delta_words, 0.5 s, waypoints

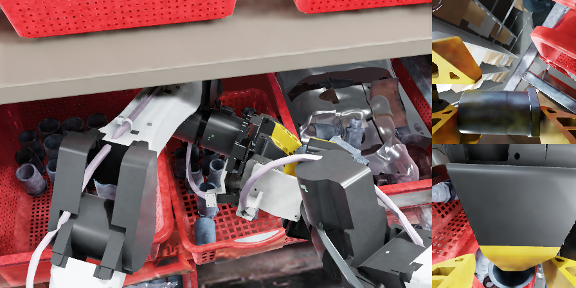R 121 545 438, -7 41 91, 24 -88 42, 53. L 112 555 467, 93 17 -32, 20 51 84, 57. Camera 738, 0 74 67, 100 0 0

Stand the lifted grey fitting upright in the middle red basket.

R left 1 up 3 away 1 tipaway 0 open 1 L right 1 up 1 tipaway 0 close 14
